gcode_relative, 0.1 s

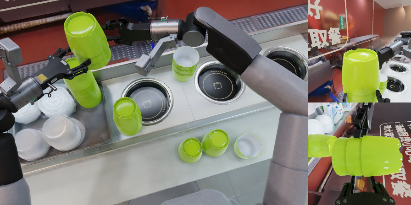R 613 67 507, 44 87 -22, 17 16 97, 35. L 567 172 492, 54 -82 -19, -83 -55 0, 70. Camera 121 76 1047, 39 -12 -91, -30 -96 0

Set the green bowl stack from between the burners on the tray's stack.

T1 G91 G1 X1.6 Y3.7 Z-3.5 A0.3 B0.4 C0.1 S34.8
T2 G91 G1 X1.6 Y3.7 Z-3.5
